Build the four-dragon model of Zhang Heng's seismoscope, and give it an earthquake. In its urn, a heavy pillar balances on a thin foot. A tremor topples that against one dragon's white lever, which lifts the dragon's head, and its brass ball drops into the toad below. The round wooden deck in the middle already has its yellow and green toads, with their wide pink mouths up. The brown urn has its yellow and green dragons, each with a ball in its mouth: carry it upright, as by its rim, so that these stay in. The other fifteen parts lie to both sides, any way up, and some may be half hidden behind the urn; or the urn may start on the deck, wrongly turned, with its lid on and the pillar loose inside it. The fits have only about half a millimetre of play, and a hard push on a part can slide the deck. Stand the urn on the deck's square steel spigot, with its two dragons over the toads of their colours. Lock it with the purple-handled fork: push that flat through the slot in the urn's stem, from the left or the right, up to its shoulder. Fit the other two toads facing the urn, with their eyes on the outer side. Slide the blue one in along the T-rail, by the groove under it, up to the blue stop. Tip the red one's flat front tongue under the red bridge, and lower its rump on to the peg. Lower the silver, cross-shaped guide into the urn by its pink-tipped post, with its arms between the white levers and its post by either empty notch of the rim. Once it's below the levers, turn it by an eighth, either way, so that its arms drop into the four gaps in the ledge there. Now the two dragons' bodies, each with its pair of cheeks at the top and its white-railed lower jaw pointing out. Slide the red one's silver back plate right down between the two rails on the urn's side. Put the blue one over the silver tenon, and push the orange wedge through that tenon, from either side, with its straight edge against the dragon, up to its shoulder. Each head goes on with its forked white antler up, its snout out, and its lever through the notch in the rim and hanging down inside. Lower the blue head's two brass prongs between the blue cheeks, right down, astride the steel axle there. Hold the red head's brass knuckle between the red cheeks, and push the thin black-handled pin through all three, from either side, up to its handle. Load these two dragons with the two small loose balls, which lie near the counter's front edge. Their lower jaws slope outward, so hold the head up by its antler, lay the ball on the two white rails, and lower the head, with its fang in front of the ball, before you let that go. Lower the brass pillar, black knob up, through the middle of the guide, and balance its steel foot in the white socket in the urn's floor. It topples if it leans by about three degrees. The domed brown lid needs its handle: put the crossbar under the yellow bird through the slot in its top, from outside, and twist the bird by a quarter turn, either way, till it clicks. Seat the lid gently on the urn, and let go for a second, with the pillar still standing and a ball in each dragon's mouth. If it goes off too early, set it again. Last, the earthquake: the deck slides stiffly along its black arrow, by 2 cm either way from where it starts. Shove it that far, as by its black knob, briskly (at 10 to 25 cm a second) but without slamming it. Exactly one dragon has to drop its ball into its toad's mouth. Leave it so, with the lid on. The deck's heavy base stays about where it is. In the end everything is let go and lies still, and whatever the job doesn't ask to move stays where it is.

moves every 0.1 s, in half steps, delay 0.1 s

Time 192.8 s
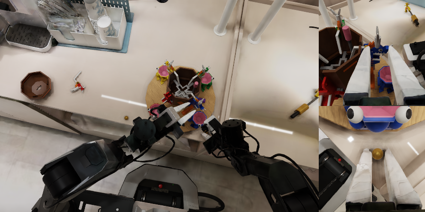C574 R542732288469584545581499559015 L523684300581518556557504418025

R504434497516502511490
R507420495533504523490
R500398502549506534490
R493382518559506542490
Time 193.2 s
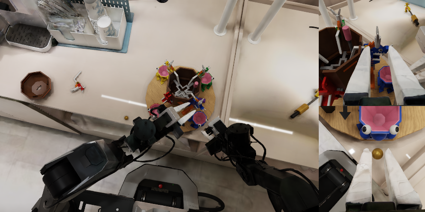C574 R539717289458568560581499558015 L523684300581518556557504418025

R491384538556506541490
R496402543547506534490
R491444542528504519490
R489482539511502506490
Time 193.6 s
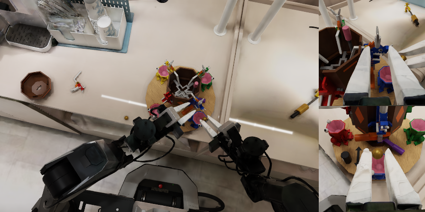C574 R534696296446533577582499557015 L523684300581518556557504418025

R494500525
R501496516
R503498506
R505500503
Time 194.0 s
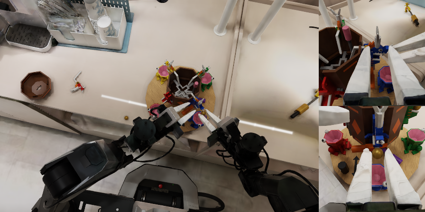C574 R534696299446532578582499557015 L523684300581518556557504418025

R505500503
R505500503
R505500503
R504500501
R504500501
hold
L516502509
L529506515502500502500
L532508517
L527512513503500504500
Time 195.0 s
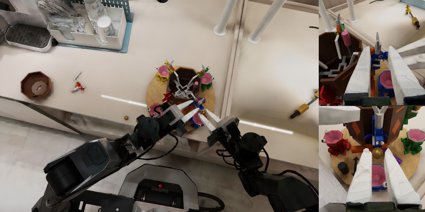C574 R534696299446532578582499557015 L526684302581518557557505418025

L521506512
L516506509
L514506510
L514506510
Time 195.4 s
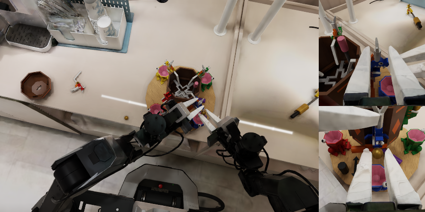C574 R534696299446532578582499557015 L530684304580517557557506418025

L514506510
L512506508
L507506505
L504504501
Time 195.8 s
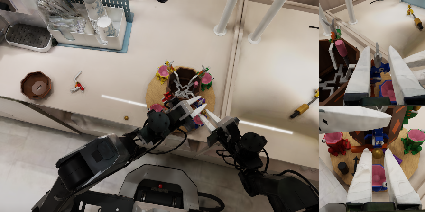C574 R534696299446532578582499557015 L532685305580517557557506418025

hold
hold
hold
hold
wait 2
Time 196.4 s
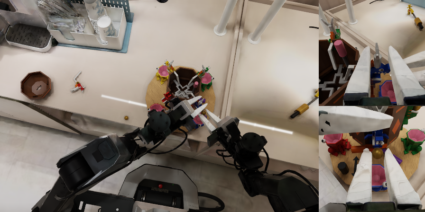C574 R534696299446532578582499557015 L532685305580518557557506418025

hold
hold
L500500500500500500474
L500500500500500500474
L500500500500500500488
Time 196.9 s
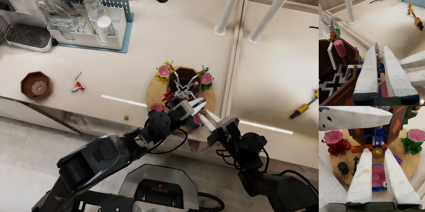C574 R534696299446532578582499557015 L532685305580518557557506418009

L500500500500500500491
L500500500500500500492
L500500500500500500492
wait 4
L497498505488500492492
L495494507475500486492
L494494509471500485492
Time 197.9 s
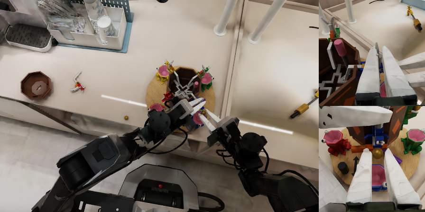C574 R534696299446532578582499557015 L532685306581518556557497418009

L492494510472500483492
L494494509474500480492
L494494509474500480492
L494498509474500482492
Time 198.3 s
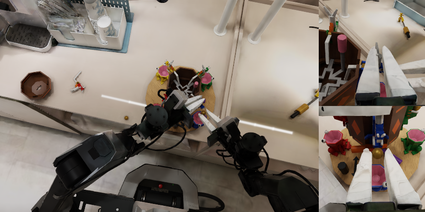C574 R534696299446532578582499557015 L531684307583518552555474421009

L493500507477500484492
L495500505486500490492
L496500503
hold
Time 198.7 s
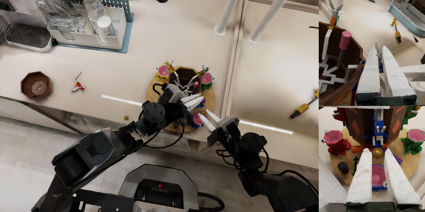C574 R534696299446532578582499557015 L530684308584518550553462424009

hold
R505502503
R511504504500500502490
R511504504
R513504504
R509504502
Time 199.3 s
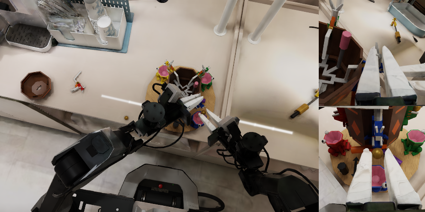C574 R534696299446531578582499558015 L530684308585518550553462424009

R509504502
R509502502
R509502502
R506502501
R504502501
hold
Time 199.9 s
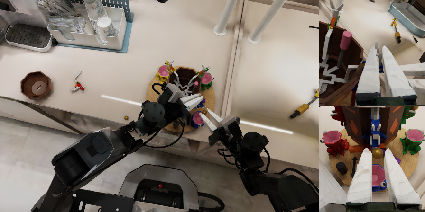C574 R535696299446532578582500557015 L530684308585518550553462424009

hold
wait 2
R489498508
R482498513
R480496512
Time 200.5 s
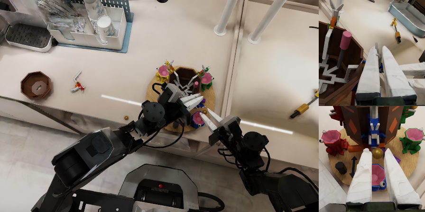C574 R535696301447532579583500556015 L530684308585518550553462424009

R479496510
R473494509
R471496507
R473496507500494500490
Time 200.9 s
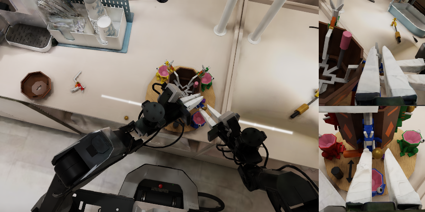C574 R534696303448532579584500555015 L530684308585518550553462424009

R473498507
R473496507
R473498507
R476496502
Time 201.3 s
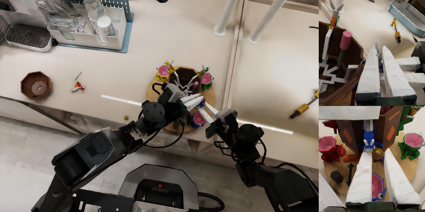C574 R533696306447532579583500555015 L530684308585518550553462424009

R479498498
R479498494
R480498493
R480498493
R480498493
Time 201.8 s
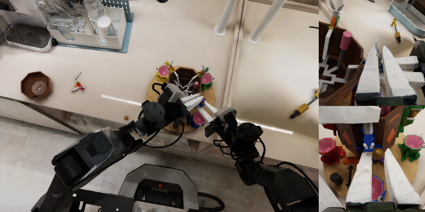C574 R532696306448532579583500555015 L530684309585518550553462424009

R483498495
R485498495
R485500495
R489500494
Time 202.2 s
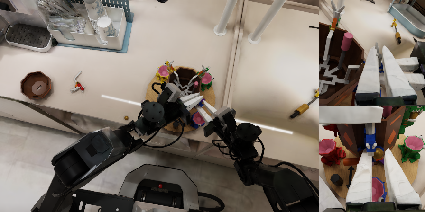C574 R531696306448532579583500555015 L530683309585517551553462424009

R493502495
R509500504
R511502504
R509502504
R509500504
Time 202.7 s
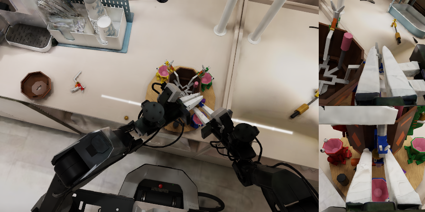C574 R529696305445532577581500558015 L530684309585517550553462424009

R509500504
R507502503
R504500501
hold
R504502501
R506506501500504500490
R507504503
R504504499
hold
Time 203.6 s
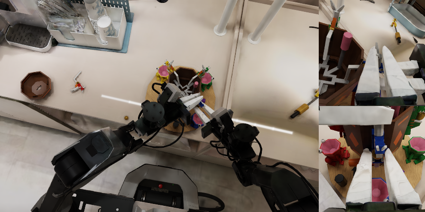C574 R530696305446532578583500556015 L530684309585517550553462424009

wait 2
L503504495511500506491
L504508491523500512491
L504508491516500509491
L505506493516500511491
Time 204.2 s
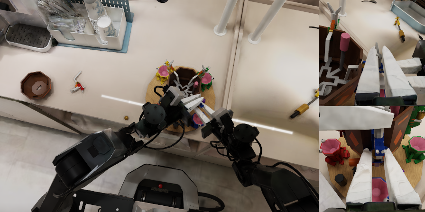C574 R530696305447532578583500556015 L530684308584517552555472421009

L505508493521500516491
L506508491524500518491
L504506491526500518491
L504508491526500518491
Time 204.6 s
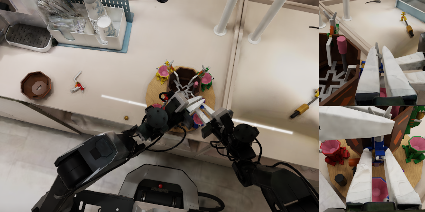C574 R530696305447532578583500556015 L531685306582517555557493418009

L504508491523500516491
L503508495512500510491
L502506498
L500504500
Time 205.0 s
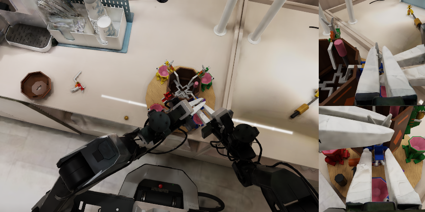C574 R530696305447532578583500556015 L532685306580517557557505418009

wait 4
R500500500500500500514
R500500500500500500513
R500500500500500500510
hold
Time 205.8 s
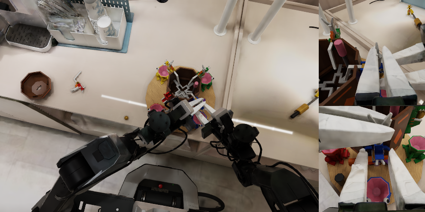C574 R530696305447532578583500556025 L532685305580517557557505418009

hold
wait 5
L500502500500500500514
L500502500500500500511
L500502500500500500508
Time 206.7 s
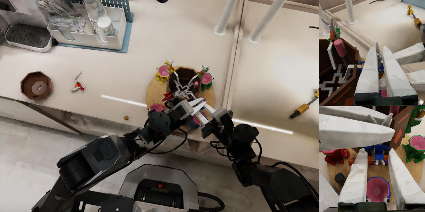C574 R530696305447532578583500556025 L532686305580518557557505418019

L500494500
L500492500
L500494500
L500496500
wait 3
R516492479 L479492486
R533482457 L460484471
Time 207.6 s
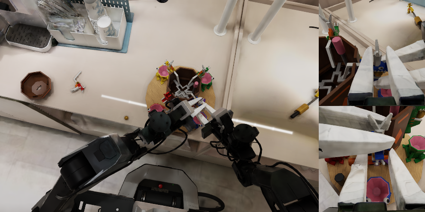C574 R530697304447533578583500556025 L531687305580519557557505418020

R558478437494512499515 L434476482497504492507
R572478426487522496515 L419474501491508485507
R599474419479536494509 L387482539488504490500
R621468417476546492500 L371480560487502494500
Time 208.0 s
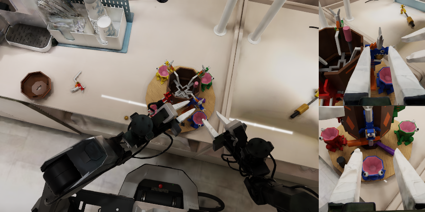C574 R544693291459541581590503544039 L517684303585517550551498414026

R632456421479552494500 L362478580488492502500
R633454425480552493500 L364482588490484510500
R631452429482552493500 L367492585493480516500
R628448434485554495500 L367498583495478517500
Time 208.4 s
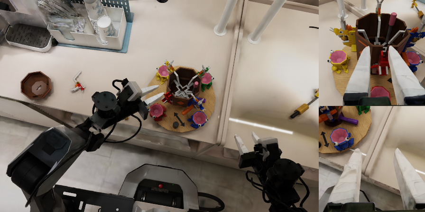C574 R570687276491556582600502509039 L492682317580526554557494418026

R602458447487544496500 L368528569496474523500
R576464460491532496500 L368552559497472527500
R541480480496516499500 L374570543490476524500
R515490495500506500500 L373578538484478521500
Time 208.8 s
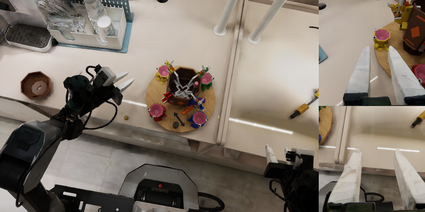C574 R586681268512562577599499486039 L468689329565539565569504428026

R504496501 L368580534477480518500
R500496500 L364572535476482515500
L362566537477484510500
L364570535477484510500
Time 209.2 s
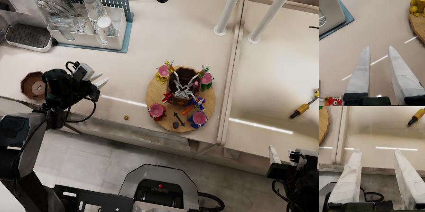C574 R586681268512562577599499486039 L443703334553556564576502435026

L367578530478484512500
L371578530480486514500
L384566523482488511500
L395552517485488509500
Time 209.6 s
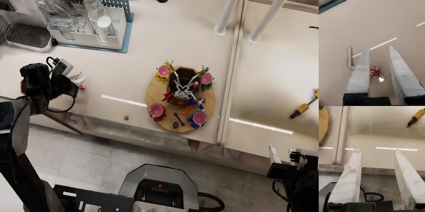C574 R586680268512562578599499486039 L419718339542569559581501442026

L438540519491492504500
L474534525496494501500
L499522516
L501510506
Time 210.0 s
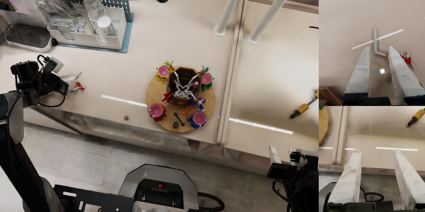C574 R586680268512562578599499486040 L412725342539572557583499445026

hold
L499498504
L499498504
L499498504
L498498502
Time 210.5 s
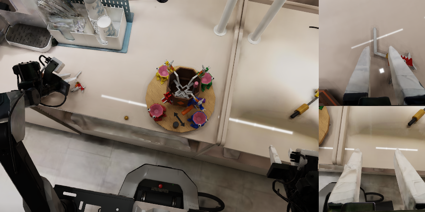C574 R586680268512562578599499486040 L412725342539572557583500445026

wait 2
L506516513
L515532528498500500500
L519538527
L518534519
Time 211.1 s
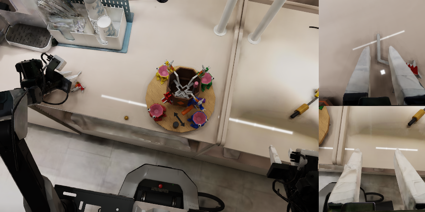C574 R586680268512562578599499486040 L413728346538572557583500445026

L513524516
L513522518
L510516510
L505510503
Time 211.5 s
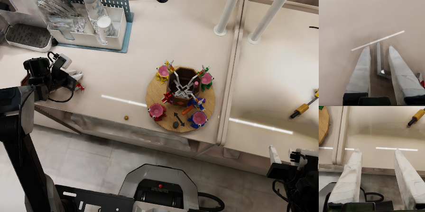C574 R586680268512562578599499486040 L416732349538572557583499445026

hold
hold
hold
L500502500500500500474
L500502500500500500474
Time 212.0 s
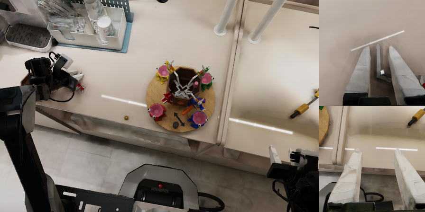C574 R586680268512562578599499486040 L416732349538572557583499445014

L500500500500500500486
hold
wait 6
R458494502505494517492 L502474500
R413486504510486535492 L502446500
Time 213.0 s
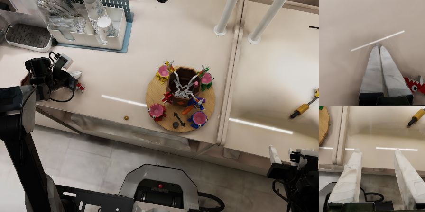C574 R585680268510562578599504484038 L416732349538573557583499445004

R371478505515476548495 L537426481506512497497
R354476504514474556500 L569418467513524494497
R348476501513472559500 L601422443515534491497
R347476499512470557500 L611422431515536491497
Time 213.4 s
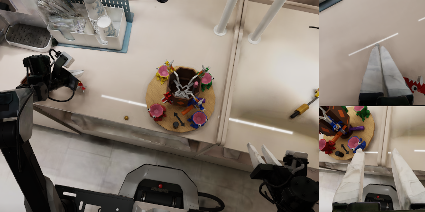C574 R560673270477549584590543500033 L426719343548569555576499435004

R347478499512470557500 L617414428515538491497
R349480497510472555500 L617412430516538489497
R353480496508472553500 L617414428516536489497
R359480495507474552500 L615416426517536491497
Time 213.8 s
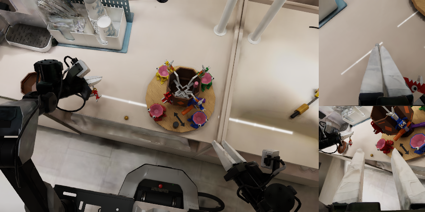C574 R531665271447524581563575519033 L449704330565560547557501418004

R389488494505480538500 L617414426516538489497
R413498492503482526500 L616414424516538489497
R452502493501490514500 L614416422518536489497
R479506494501496504500 L616416422518536487497
